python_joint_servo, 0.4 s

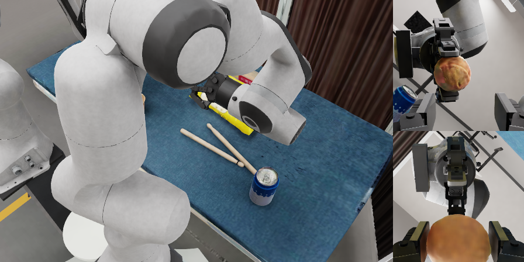R joints 18 6 -30 -147 82 87 -63, 402 -73 241, 4 100 -7, -72 -2 -69, 45. L joints 6 24 2 -133 -77 73 67, 410 39 233, -19 -96 18, -67 26 70, 46. Camera -134 -541 889, 47 40 -78, 65 -76 0
right.servo_j([0.323, 0.108, -0.516, -2.574, 1.426, 1.512, -1.091])
right.gripper.move(0.045)
left.servo_j([0.098, 0.424, 0.031, -2.313, -1.348, 1.270, 1.169])
left.gripper.move(0.046)

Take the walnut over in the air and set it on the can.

right.servo_j([0.280, -0.154, -0.544, -2.660, 1.154, 1.842, -0.854])
right.gripper.move(0.006)
left.servo_j([0.085, 0.221, 0.109, -2.469, -1.253, 1.498, 0.952])
left.gripper.move(0.028)
